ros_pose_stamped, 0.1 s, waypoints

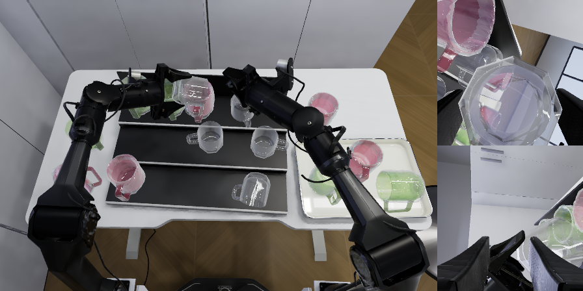R 448 -16 342, 70 69 -19, -5 -22 -97, 33. L 476 111 265, 50 -73 -47, 44 -25 86, 76. Camera -7 -7 881, 46 3 -89, 2 -100 -2
right_pose: {position: {x: 0.4476, y: -0.0158, z: 0.3421}, orientation: {x: -0.728, y: 0.255, z: -0.282, w: 0.571}}
right_gripper: {position: 0.0326}
left_pose: {position: {x: 0.4758, y: 0.1107, z: 0.2648}, orientation: {x: 0.786, y: 0.343, z: 0.095, w: 0.506}}
left_gripper: {position: 0.0760}

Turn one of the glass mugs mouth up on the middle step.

right_gripper: {position: 0.0324}
left_pose: {position: {x: 0.5075, y: 0.0956, z: 0.2889}, orientation: {x: 0.690, y: 0.396, z: 0.037, w: 0.605}}
left_gripper: {position: 0.0350}
